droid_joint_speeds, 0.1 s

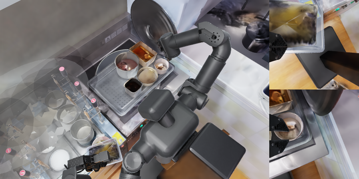R joints 2 -142 3 -129 121 -49 -45, 331 -456 268, 1 -32 -95, -94 33 -13, 20. L joints 79 56 71 -143 7 -12 -87, 143 315 161, -17 -33 -93, -87 50 -2, 1. Camera -102 314 1331, 35 -35 -87, -71 -71 0

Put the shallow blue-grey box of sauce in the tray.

[0.00, 0.00, 0.00, 0.00, 0.00, 0.00, 0.00, 0.82, -0.02, 0.54, -0.01, -0.28, 0.02, 0.10, 0.01, 1.00]
